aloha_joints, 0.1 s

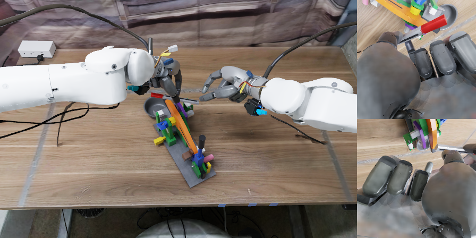R joints 27 -71 -92 -134 56 -39 -15, 542 -56 264, -1 68 -74, -92 28 27, 25, tips -42 -144 235, -40 -179 235, -14 -141 137, 7 -140 130, 21 -146 122. L joints -42 46 101 -122 -25 53 -17, 539 19 253, -24 -10 -97, 97 4 -24, 9, tips -54 161 215, -56 179 216, -25 149 131, -6 151 126, 10 156 118. Camera 37 28 877, 57 -1 -82, -3 -100 0
[-0.726, 0.808, 1.764, -2.131, -0.440, 0.927, -0.295, 0.10, -0.054, 0.161, 0.215, -0.056, 0.179, 0.216, -0.025, 0.149, 0.131, -0.006, 0.151, 0.126, 0.010, 0.156, 0.118, 0.476, -1.245, -1.613, -2.341, 0.971, -0.684, -0.259, 0.26, -0.042, -0.144, 0.235, -0.040, -0.179, 0.235, -0.014, -0.141, 0.137, 0.007, -0.140, 0.130, 0.021, -0.146, 0.122]

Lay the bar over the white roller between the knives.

[-0.727, 0.808, 1.765, -2.131, -0.440, 0.927, -0.295, 0.00, -0.054, 0.160, 0.215, -0.056, 0.179, 0.216, -0.025, 0.149, 0.131, -0.006, 0.151, 0.126, 0.010, 0.156, 0.118, 0.481, -1.236, -1.616, -2.340, 0.960, -0.693, -0.249, 0.29, -0.041, -0.144, 0.235, -0.039, -0.178, 0.235, -0.014, -0.141, 0.137, 0.007, -0.140, 0.130, 0.021, -0.146, 0.122]
